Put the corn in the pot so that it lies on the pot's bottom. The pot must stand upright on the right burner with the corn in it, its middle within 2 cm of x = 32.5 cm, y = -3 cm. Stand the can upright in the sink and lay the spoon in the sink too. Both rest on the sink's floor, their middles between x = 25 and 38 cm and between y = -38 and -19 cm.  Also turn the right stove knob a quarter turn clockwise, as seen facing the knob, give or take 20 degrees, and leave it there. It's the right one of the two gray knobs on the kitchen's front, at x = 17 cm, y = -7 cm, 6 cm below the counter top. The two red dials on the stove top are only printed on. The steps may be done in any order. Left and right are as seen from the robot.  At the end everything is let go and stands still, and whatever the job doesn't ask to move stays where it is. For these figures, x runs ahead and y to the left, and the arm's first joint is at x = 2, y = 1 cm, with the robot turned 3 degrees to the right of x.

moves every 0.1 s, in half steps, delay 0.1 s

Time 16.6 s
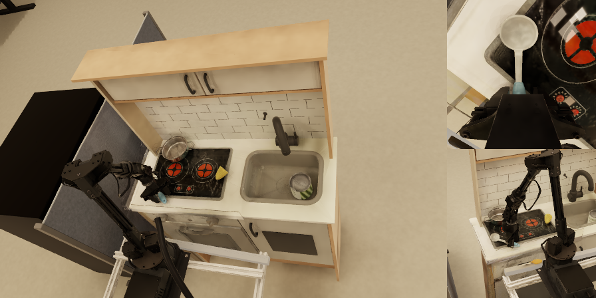C552 R376728378500600502416501446032

R501504502500500500468
R500504496497500499481
R500504496497500499483
R501504497499500498483
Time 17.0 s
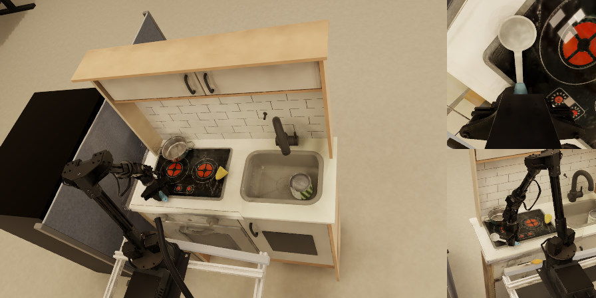C552 R376728378500600503416501447018

R501502497499500498483
R499486498
R498470501
R497458507
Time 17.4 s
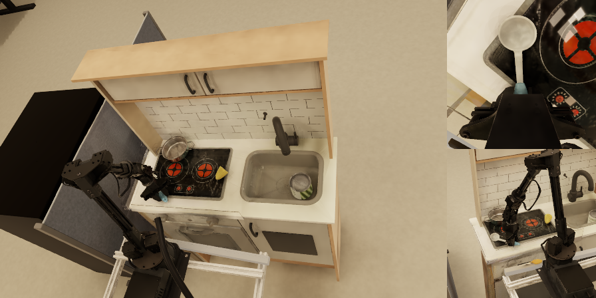C552 R376727377500600501415501448018

R499452513
R500470512
R500484512
R502492506
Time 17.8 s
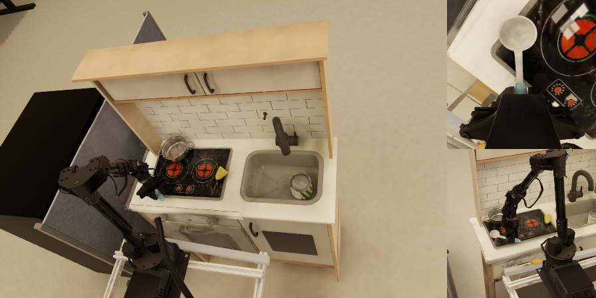C552 R376722377500600499415500447018

R502492506
R502492506
R502492506
R500494504
R501496502
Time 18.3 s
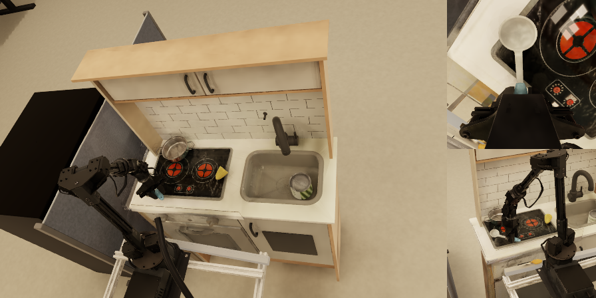C552 R376722377500600500415500447018

hold
hold
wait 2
R512496504
R526492507498504501490
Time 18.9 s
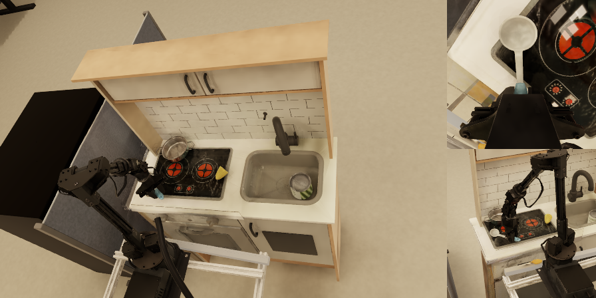C552 R376721377500600500415500447018

R539488513500516500490
R549484516501528502490
R552482514501536502490
R552484514500540500490
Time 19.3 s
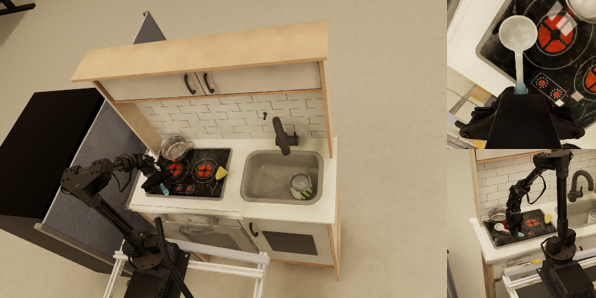C552 R383719380500600500410500457018

R552486514500540500490
R554488513502540499490
R557492511502540499490
R560496512500538500490
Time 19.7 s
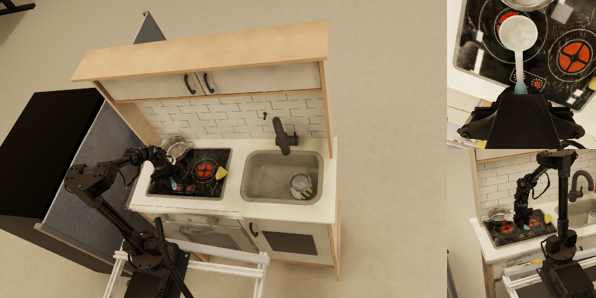C552 R393716383500600500401500484018

R563500509498538501490
R566500510500538500490
R566504507497538499490
R566504507497540499490
